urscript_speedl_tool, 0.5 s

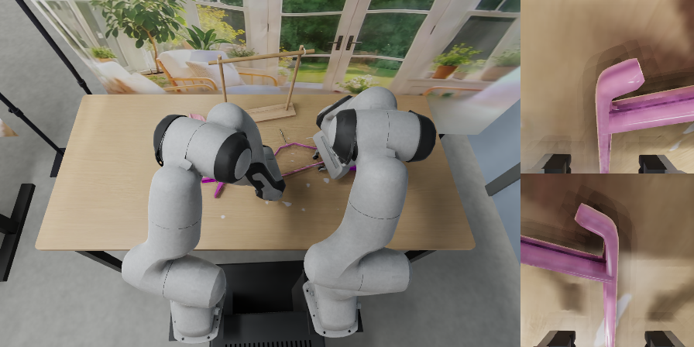R 237 1131 628, -54 84 -12, 34 8 -94, 42. L 65 1132 565, 60 74 30, -34 -10 93, 41. Camera 1154, 0 89 46, 100 0 0

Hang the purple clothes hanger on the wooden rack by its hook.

speedl(in_tool([0.000, 0.000, -0.001, 0.00, 0.00, 0.01]), a=5) # right
rq_move(177) # right
speedl(in_tool([0.000, 0.000, 0.001, -0.01, 0.00, 0.00]), a=5) # left
rq_move(184) # left
